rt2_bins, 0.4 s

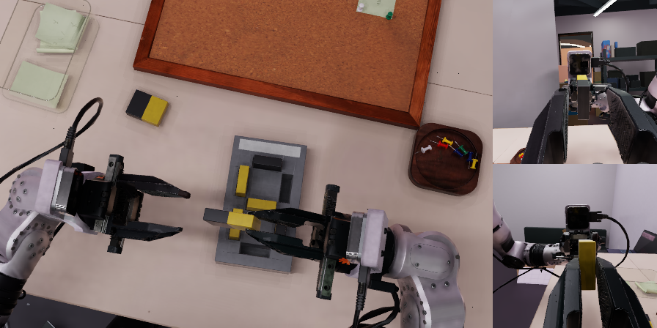R 234 -28 236, -5 97 24, 100 5 3, 11. L 228 52 239, 3 -89 46, -100 -6 -4, 28. Camera 143 -37 844, 23 5 -97, 23 -97 0

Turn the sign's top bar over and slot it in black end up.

0 128 128 135 156 129 127 255 128 126 128 128 128 128 167
